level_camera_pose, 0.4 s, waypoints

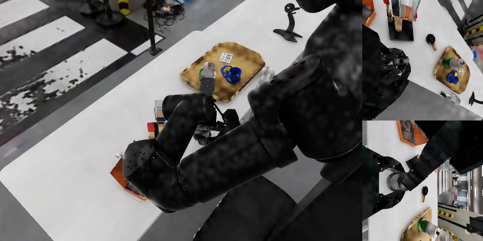R 89 862 617, -66 50 55, 64 0 77, 56. L 90 805 616, 6 87 50, 100 -1 -9, 15. Camera 918, 0 79 62, 100 0 0
R522716404434550555564500577056 L522701404506587550600499491015

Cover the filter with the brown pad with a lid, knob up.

R522716404434550555564500577015 L523702404506587550600499491000
